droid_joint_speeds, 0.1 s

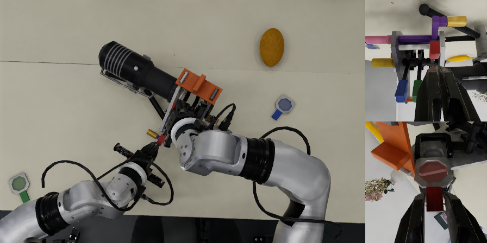R joints -107 -33 66 -1 -71 -72 48, 336 28 209, 69 22 -69, -71 41 -57, 16. L joints -42 69 -34 -46 75 -40 -52, 267 77 132, 68 -35 -64, 47 88 3, 0. Camera 144 13 840, 25 1 -97, 3 -100 0

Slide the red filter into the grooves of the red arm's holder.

[0.09, -0.01, 0.02, -0.01, -0.17, 0.03, -0.12, 1.00, 0.00, 0.00, 0.00, 0.00, 0.00, 0.00, 0.00, 1.00]
